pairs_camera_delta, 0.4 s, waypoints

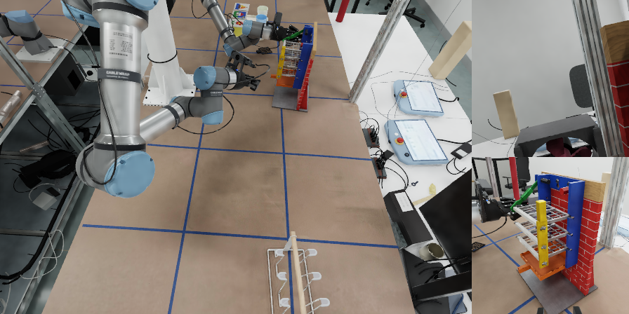R 79 -322 1079, 61 -21 77, 70 59 -40, 32. L 356 -628 1362, 98 21 -5, -21 90 -37, 22. Camera 972, 1 -58 -82

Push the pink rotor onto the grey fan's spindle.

R: position x=+0 y=+0 z=+0 grip=+1 | L: position x=-15 y=-3 z=+1 rotation rx=+0.0 ry=+0.0 rz=-0.1 grip=-1
